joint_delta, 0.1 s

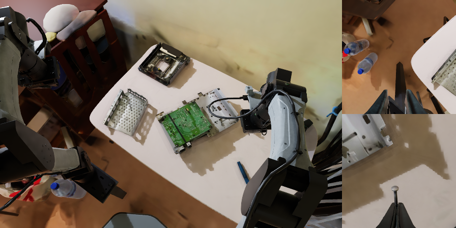R joints 14 121 104 -70 -3 -23, 405 -136 93, 3 7 -100, 60 -80 -4, 3. L joints 51 76 77 -81 1 3, 155 431 211, 13 14 -98, 74 -68 0, 18. Camera 34 -71 789, 36 23 -90, 54 -84 0

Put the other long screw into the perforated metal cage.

R554449458536481541497 L500500500500500500501
